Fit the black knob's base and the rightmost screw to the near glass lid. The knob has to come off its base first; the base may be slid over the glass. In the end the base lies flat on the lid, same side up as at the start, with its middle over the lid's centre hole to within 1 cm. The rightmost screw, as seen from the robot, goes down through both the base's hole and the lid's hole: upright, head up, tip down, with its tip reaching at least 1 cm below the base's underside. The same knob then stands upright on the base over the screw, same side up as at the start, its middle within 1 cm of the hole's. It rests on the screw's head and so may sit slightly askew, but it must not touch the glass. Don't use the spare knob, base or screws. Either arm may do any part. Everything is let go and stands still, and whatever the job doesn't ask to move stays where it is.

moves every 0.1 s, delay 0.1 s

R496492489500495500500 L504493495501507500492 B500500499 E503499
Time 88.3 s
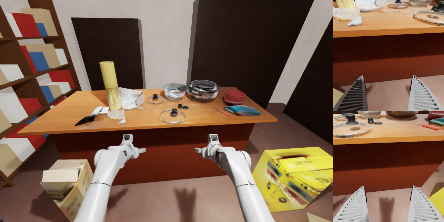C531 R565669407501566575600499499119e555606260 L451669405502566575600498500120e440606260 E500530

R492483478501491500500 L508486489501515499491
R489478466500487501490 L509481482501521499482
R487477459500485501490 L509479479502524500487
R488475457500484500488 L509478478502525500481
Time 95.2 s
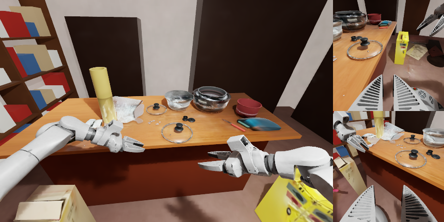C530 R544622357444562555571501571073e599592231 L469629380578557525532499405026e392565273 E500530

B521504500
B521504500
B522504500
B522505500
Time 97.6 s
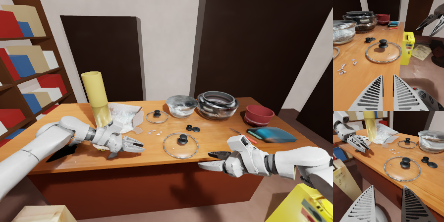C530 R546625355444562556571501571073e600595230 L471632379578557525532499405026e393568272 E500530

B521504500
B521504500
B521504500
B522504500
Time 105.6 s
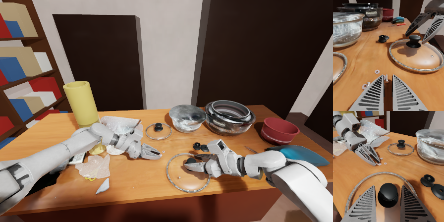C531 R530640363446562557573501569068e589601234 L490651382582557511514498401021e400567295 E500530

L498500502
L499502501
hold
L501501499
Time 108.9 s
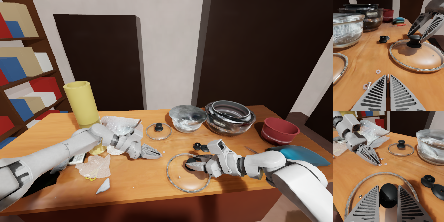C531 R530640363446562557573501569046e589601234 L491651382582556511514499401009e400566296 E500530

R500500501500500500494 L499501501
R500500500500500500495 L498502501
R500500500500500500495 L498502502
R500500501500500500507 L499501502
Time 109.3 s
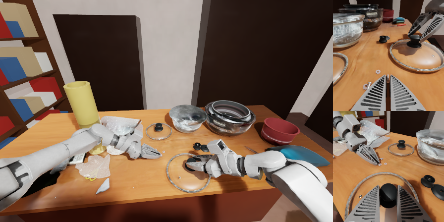C531 R530640363446562557573501569045e589601234 L491651382582556512514499401009e400566296 E500530

L499501501
L498501501
L498501501
L499501501
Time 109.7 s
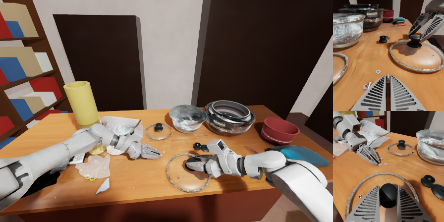C531 R530640363446562557573501569045e589601234 L491651382582556512515499401009e400566296 E500530

L499501501
L499501501
L499501501
L499501501
L499501501
L499501501
L499501501
L499501501
L499501501499500500495
L499501501499500500495
L498501502500500501495
L498501501500500501495
L499501501500500501495
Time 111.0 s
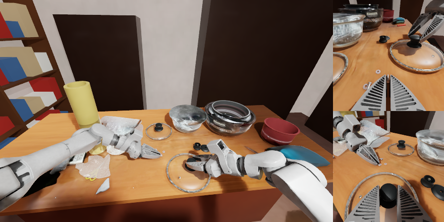C531 R530640363446562557573500569045e589601235 L491651382582556511514499401008e400566297 E500530

L499501500500500500507
hold
hold
hold
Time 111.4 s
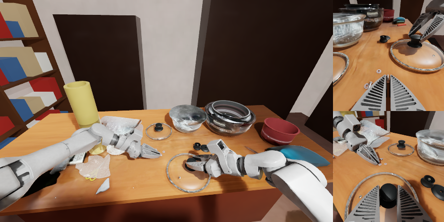C531 R530640363446562557573500569045e589601235 L491651382582556511515499401008e400565297 E500530

hold
R500497500 L500495500
R500494500 L500488500
R504492498 L504481499504503502500
R509492497 L507477498508505503500
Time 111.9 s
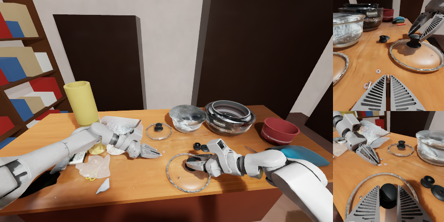C531 R531638364446562557573500568045e590601234 L491649381581557511513500401008e398564296 E500530

R516496492 L512479496516512508500
R522501488 L515482494522518512500
R524504486 L520479493525520513500
R524508486 L521479493526520513500
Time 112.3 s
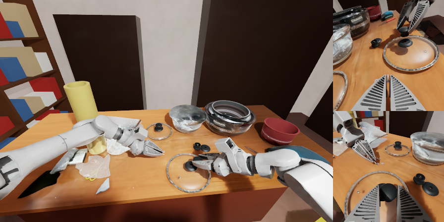C531 R539636362447562558573499568045e592599232 L495644379575565511494523403008e396560295 E500530

R521509487 L521480491526521512500
R518509488 L522480491525521512500
R512507491 L522480491525520513500
R508505493 L522479491525520513500
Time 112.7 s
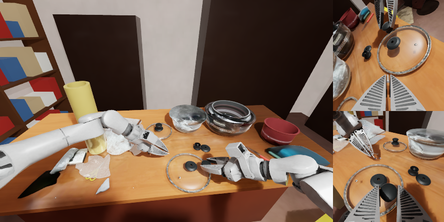C531 R547639358447562558573499568045e595597226 L502638376565574516461551424008e394556295 E500530

R504502495 L522481490525521512500
R502501496 L523484490525521512500
R500500497 L524487488521523514500
R499500498 L524489487517525515500
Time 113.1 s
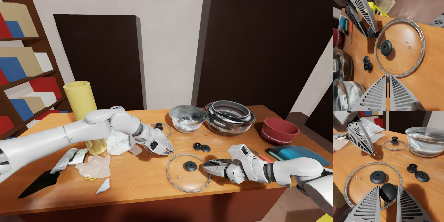C531 R550640357447562557573500568045e595596225 L510633371555580526429561464008e395553299 E500530

R499500498 L525490489516527516500
R499500498 L526493489515528517500
L526494490514528517500
L526494491514528517500
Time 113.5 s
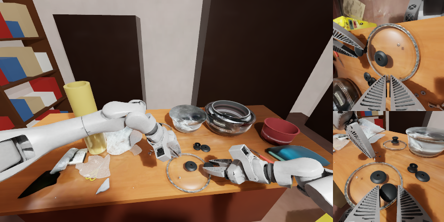C531 R549640356446562557573500569045e595596224 L518633366545586524411546501008e403551307 E500530

L525495491514528517500
L525495490514528517500
L524495491514528517500e541472529
L524496491515528517500e544467527
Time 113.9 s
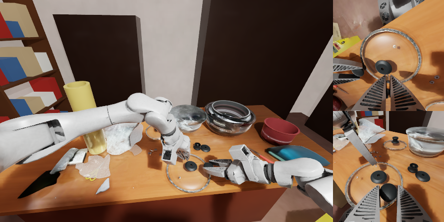C531 R549640356446562557573500569045e595596224 L526635361533591525412520543008e416546318 E500530

L518494499512522512500
L512497500507516507500
L505502500504510503500
L503503499502507502500
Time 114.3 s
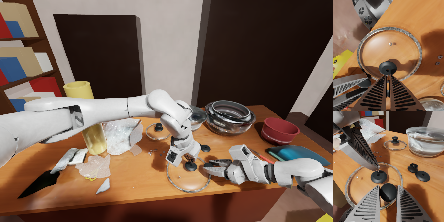C531 R549640356446562557573500569045e595596224 L531635359527591530425500567008e428538324 E500530

L501502498501505501500e504487503
L501500499501503501500e503486503
L502494504
L502496502
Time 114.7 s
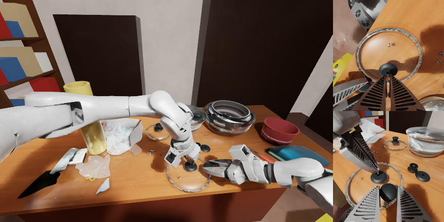C531 R549640356446562557573500569045e595596224 L531636359527591530429497571008e429536325 E500530

L501498500
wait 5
L500502500
L499504500
L499506499
L499506499
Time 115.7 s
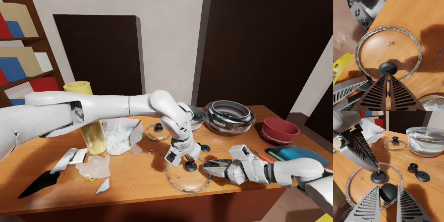C531 R549640356446562557573500569045e595596224 L531636359527591531430497571008e429535325 E500530

L499505499
L499505500
L500505500e501496501
L500505500e501495501
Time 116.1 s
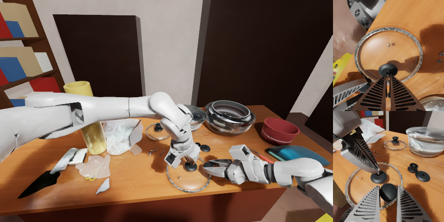C531 R549640356446562557573500569045e595596224 L531639358526592530430497571008e429536325 E500530

L500501503
L499502501
L498502499
L496502498
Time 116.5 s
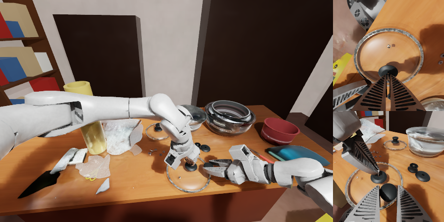C531 R549640356446562557573500569045e595596224 L531639359527591531430497571008e429535325 E500530

L496502498
L495502498
L495501498
L495502499
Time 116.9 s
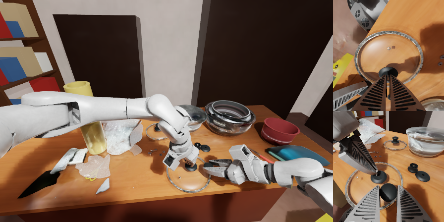C531 R549640356446562557573500569045e595596224 L530639357527591530430497571008e427535325 E500530

L495502498
L494502498e496495499
L495502499e497495500
L497502501
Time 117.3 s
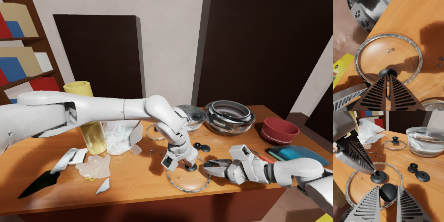C531 R549640356446562557573500569045e595596224 L528639357527591531430497571008e426534324 E500530

L499503500
L499503500
L499503500
L500500500
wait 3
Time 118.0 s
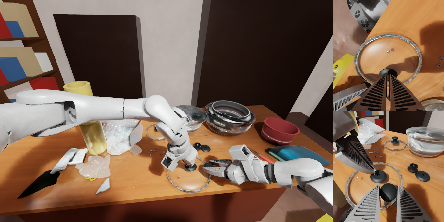C531 R549640356446562557573500569045e595596224 L528639357527591531430497571008e426534324 E500530

hold
L499499500
L500497501
L502497503
L503498504
L504499504
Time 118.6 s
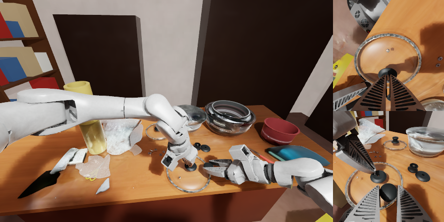C531 R549640356446562557573500569045e595596224 L528638357526591531429497571008e427533325 E500530

L503499502
L504499502
L505499504
L505499504
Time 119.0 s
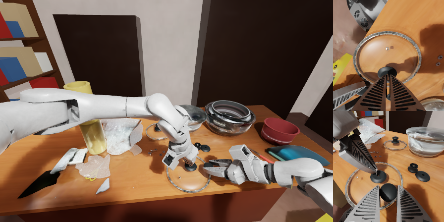C531 R549640356446562557573500569045e595596224 L529639358526592531429497571008e428533325 E500530

L503500503
L502502502
L501503501
L501504500
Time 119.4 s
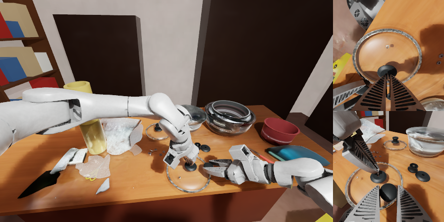C531 R549640356446562557573500569045e595596224 L530639359526591531429497571008e429533325 E500530

L501505500
L501506500
L500504499
L500502498
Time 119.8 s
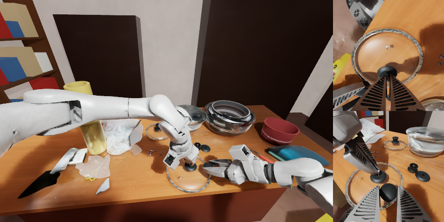C531 R549640356446562557573500569045e595596224 L530640359526591531430497571008e429534325 E500530

L498501498
L496501497
L497501498
L497501499
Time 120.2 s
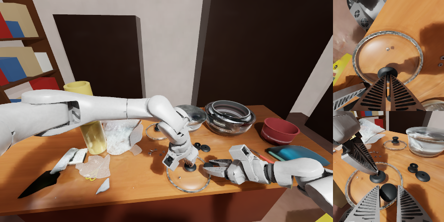C531 R549640356446562557573500569045e595596224 L529640358527591530430497571008e428534325 E500530

L496501498
L497502498
L497502498
L496501498
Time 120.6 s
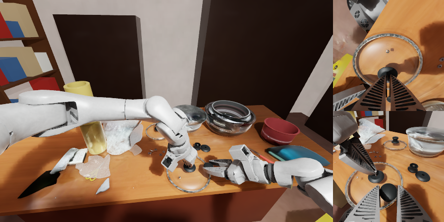C531 R549640356446562557573500569045e595596224 L528641357527591530430497571008e427534324 E500530

L497501499
hold
Le500496501
Le500496501
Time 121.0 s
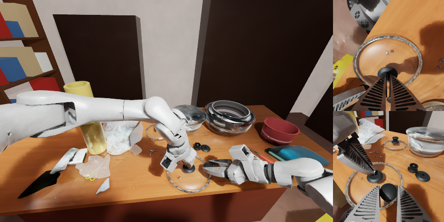C531 R549640356446562557573500569045e595596224 L527641357527592530430497571008e426534324 E500530

L501497502
L501499501
hold
hold
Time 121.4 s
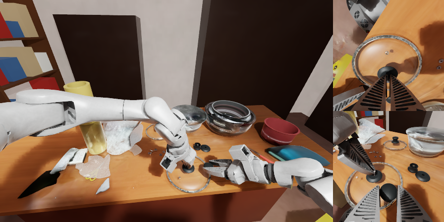C531 R549640356446562557573500569045e595596224 L527641357527591530430497571008e426534324 E500530

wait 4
L500501500
L500502500
L500502499
L499502499
L499503499
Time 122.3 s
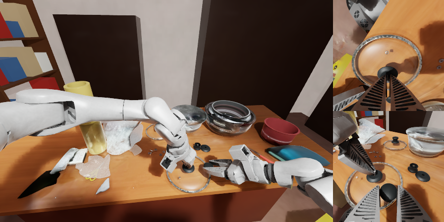C531 R549640356446562557573500569045e595596224 L527641357527591531430497571008e426534324 E500530

L500503499
L500504498
L500500500
hold
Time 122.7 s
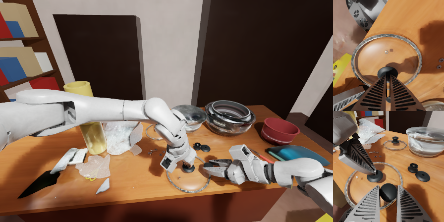C531 R549640356446562557573500569045e595596224 L528641357527591531430497571008e426534324 E500530

L500500499
L500500498
hold
hold
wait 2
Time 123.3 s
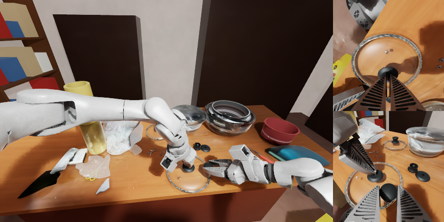C531 R549640356446562557573500569045e595596224 L528641357527591531430497571008e426533324 E500530

hold
L499499500
L499497500
L499498499
L499498498
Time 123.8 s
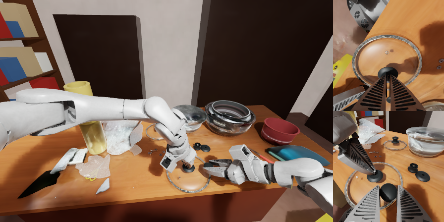C531 R549640356446562557573500569045e595596224 L527641357527591530430497571008e426533324 E500530

L499500498
hold
hold
hold
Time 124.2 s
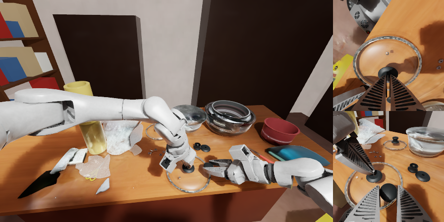C531 R549640356446562557573500569045e595596224 L527640356527591530430497571008e426533324 E500530

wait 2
L501501500
L501501501
hold
L501502501
L501502501
L500502500
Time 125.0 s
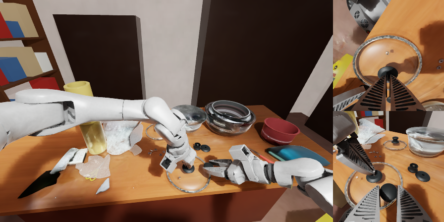C531 R549640356446562557573500569045e595596224 L527641356527591531430497571008e426534324 E500530

L500503500
L500503499
L501503499
L501503500
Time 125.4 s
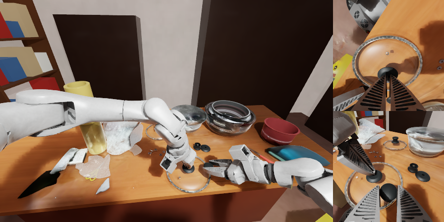C531 R549640356446562557573500569045e595596224 L527641356527591531430497571008e426534324 E500530

L500502500
hold
hold
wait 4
L500500500501500500514
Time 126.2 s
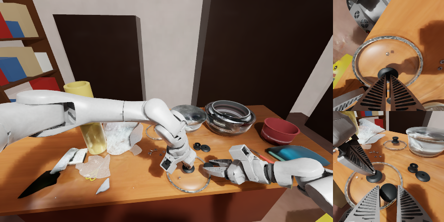C531 R549640356446562557573500569045e595596224 L527642356527591531430497571008e426534324 E500530

L500500500501500500514
L500500500500500500509
hold
L500494500
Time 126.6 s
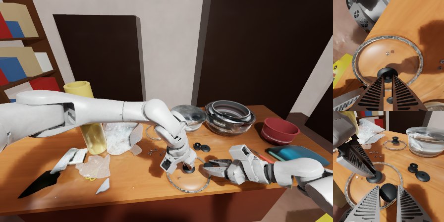C531 R549640356446562557573500569045e595596224 L527642356527591531430497571020e426534324 E500530

L500489500
L499485500
L497483500
L482477495
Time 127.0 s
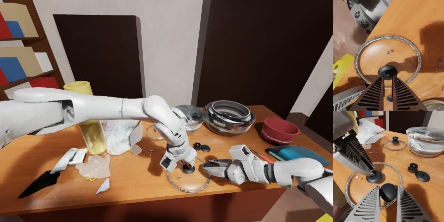C531 R549640356446562557573500569045e595596224 L527638356527591531430497571020e422531323 E500530

L467472490
L457469488501500500505
L455468488501499500505
L471480495
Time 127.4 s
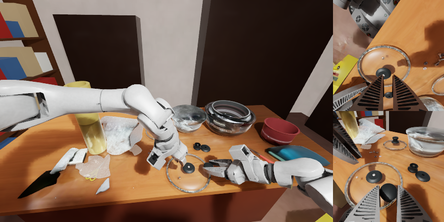C531 R549640356446562557573500569045e595596224 L513626350527591530430497571024e412526319 E500530

L489492501
L499498501
hold
Le501494500
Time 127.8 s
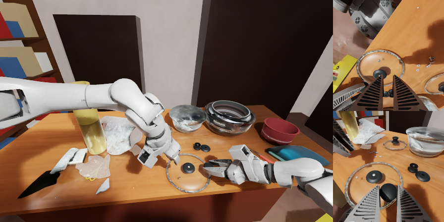C531 R549640356446562557573500569045e595596224 L510625350527591531429497571025e407524316 E500530

R489498502
R478495504 L501498501e499502500
R468491507 Le499504500
R465490510 L498503497
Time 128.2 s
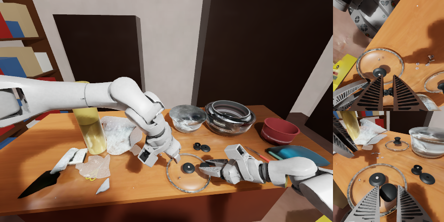C531 R543639356445562556573501569045e594597226 L510624351527591532429497571025e407523316 E500530

R469492510
R474494510
R478497509
R480499508
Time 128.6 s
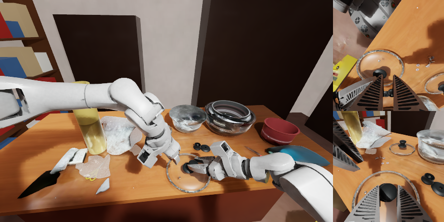C531 R529638359445562556572501569045e590600231 L510624350527591531429496571025e407523316 E500530

R490501506
R498502505
R501503503
R500502503
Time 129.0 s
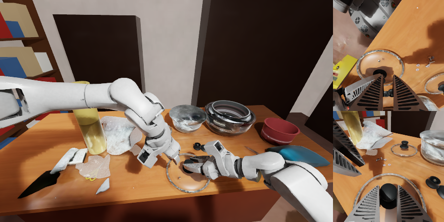C531 R526639360446562556573501569045e588602233 L510624350527591531429497571025e407523316 E500530

R500501502
R501501502
R501500502
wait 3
R500500501500500500518
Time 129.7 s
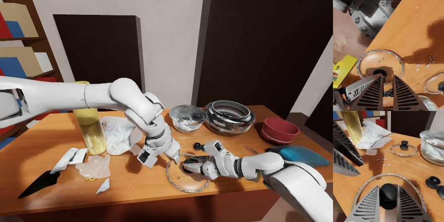C531 R527639360446562557573501569045e588602233 L510624350527591531429497571025e407523316 E500530

R500500501500500500518
R500500501500500500511
hold
hold
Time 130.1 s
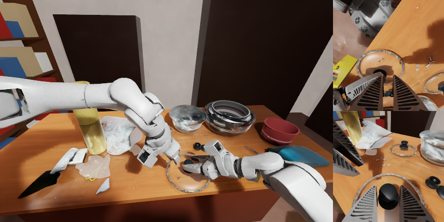C531 R527639361446562557573501569061e588602233 L510624350527591531429497571025e407523316 E500530

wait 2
R504496496
R508491492
R510490488500500500506
R508491485499500500506
R513480479
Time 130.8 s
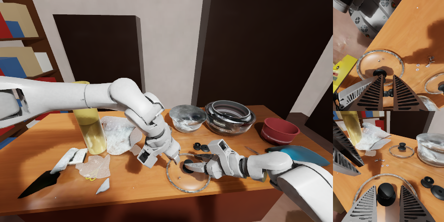C531 R531635358447562558573499568065e590600230 L510624350527591531429497571025e407523316 E500530

R519469474
R521465470
R520465469
R510481479
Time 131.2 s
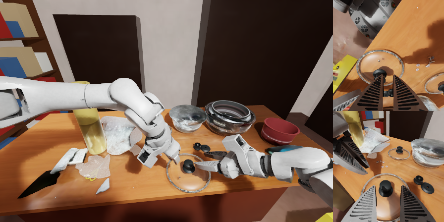C531 R539621351447562558574499568065e593598227 L510624350527591531429497571025e407523316 E500530

R500497489
R497502495
R498501496
R498501496
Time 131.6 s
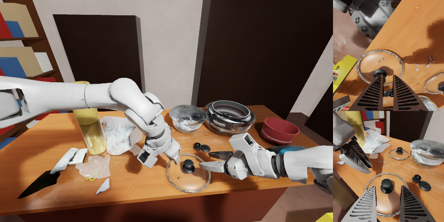C531 R541619347447562558573499568065e595597226 L510624350527591531429497571025e407523316 E500530

R498501497
R499500498
hold
hold
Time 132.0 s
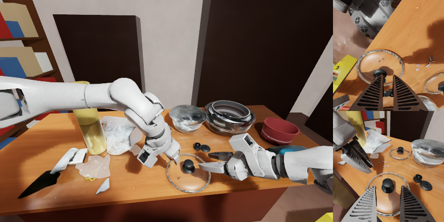C531 R540619347446562557573500568065e595597225 L510624350527591531429497571025e407523316 E500530

hold
hold
hold
hold
